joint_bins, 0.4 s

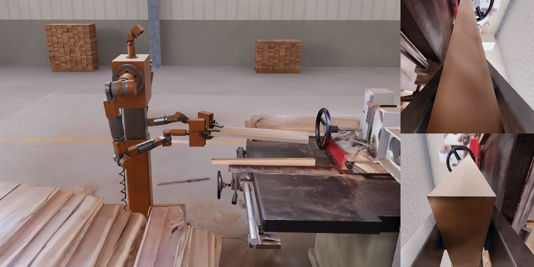R joints 95 -95 -128 -90 96 -42 -10, 478 -134 132, 100 -7 1, 1 -1 -100, 21. L joints -79 -111 129 -103 -13 19 -55, 503 -64 131, 75 -66 2, -1 2 100, 21. Torso joints 187. Base. Camera 355 -2085 841, 1 94 -34, 100 -1 0

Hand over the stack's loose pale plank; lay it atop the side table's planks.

129 129 128 126 127 129 132 164 128 129 127 130 128 129 128 0 128 128 128 128
